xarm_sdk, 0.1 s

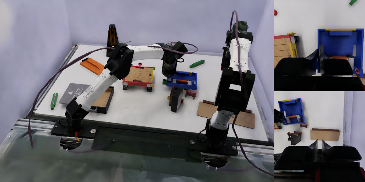R 248 -349 226, 57 -8 -82, -15 -99 -1, 14. L 429 -95 53, 66 -2 -75, -5 -100 -1, 6. Camera -714 -79 863, 77 11 -63, 14 -99 0
right.set_servo_cartesian([247.8, -348.5, 225.7, -179.3, -35.2, -9.2])
right.set_gripper_position(133)
left.set_servo_cartesian([429.1, -95.2, 53.0, -179.0, -41.3, -3.3])
left.set_gripper_position(56)

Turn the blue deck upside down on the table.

right.set_servo_cartesian([247.5, -348.6, 225.6, -179.3, -35.1, -9.2])
right.set_gripper_position(134)
left.set_servo_cartesian([452.8, -95.2, 57.5, -180.0, -49.2, 1.1])
left.set_gripper_position(0)
